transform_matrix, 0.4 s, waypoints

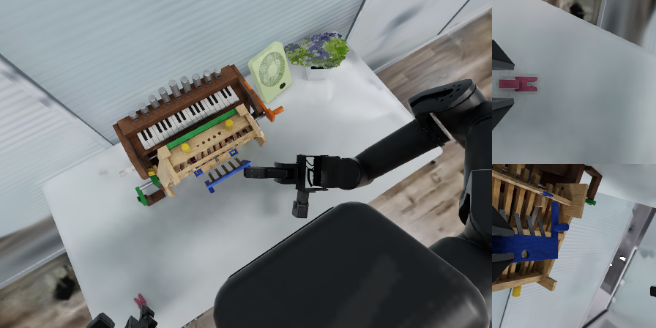R 325 -85 166, 46 86 20, -42 1 91, 18. L 168 349 69, 48 12 -87, 24 -97 -1, 30. Camera 163 28 848, 26 -16 -95, -52 -85 0
right matrix: -0.779 -0.424 0.463 0.325 0.506 0.012 0.862 -0.085 -0.371 0.906 0.205 0.166; gripper: 0.018
left matrix: 0.842 0.238 0.484 0.168 0.203 -0.971 0.124 0.349 0.500 -0.006 -0.866 0.069; gripper: 0.030

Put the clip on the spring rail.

right matrix: -0.778 -0.427 0.460 0.340 0.506 0.008 0.863 -0.080 -0.372 0.904 0.210 0.163; gripper: 0.000
left matrix: 0.842 0.226 0.489 0.168 0.198 -0.974 0.111 0.349 0.501 0.003 -0.865 0.069
